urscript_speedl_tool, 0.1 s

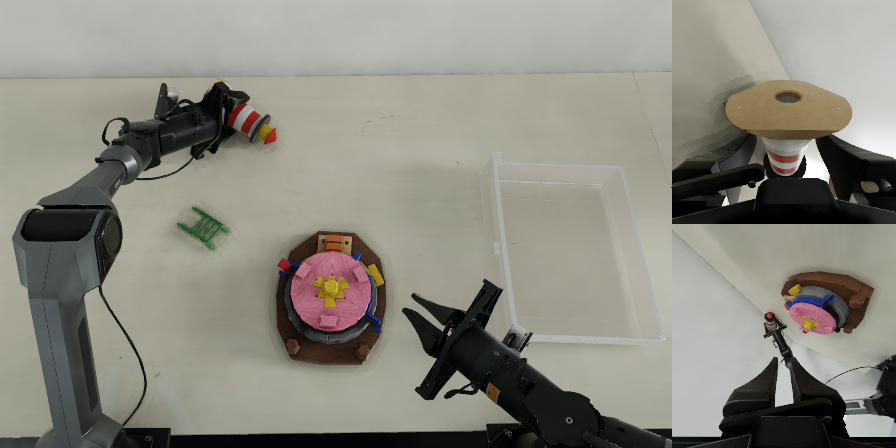R 108 644 175, -60 41 69, -49 49 -72, 15. L -194 783 592, 53 53 67, 44 -84 32, 75. Camera 834, 0 91 42, 100 0 0

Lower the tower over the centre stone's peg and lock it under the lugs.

speedl(in_tool([0.000, 0.000, 0.000, 0.00, 0.00, 0.00]), a=5) # right
rq_move(216) # right
speedl(in_tool([-0.002, 0.003, 0.001, 0.02, 0.12, 0.00]), a=5) # left
rq_move(146) # left
